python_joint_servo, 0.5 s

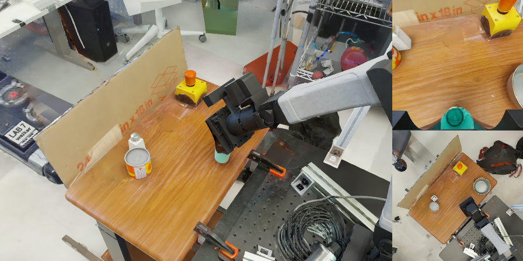R joints -10 107 60 -3 -1 -1, 423 -70 64, 63 -9 -77, -14 -99 0, 45. Camera 166 420 706, 40 -55 -73, -81 -59 1
arm.servo_j([-0.167, 1.861, 1.042, -0.058, -0.014, -0.017])
arm.gripper.move(0.045)

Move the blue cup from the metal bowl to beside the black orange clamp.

arm.servo_j([-0.163, 1.857, 1.011, -0.049, -0.002, -0.004])
arm.gripper.move(0.034)
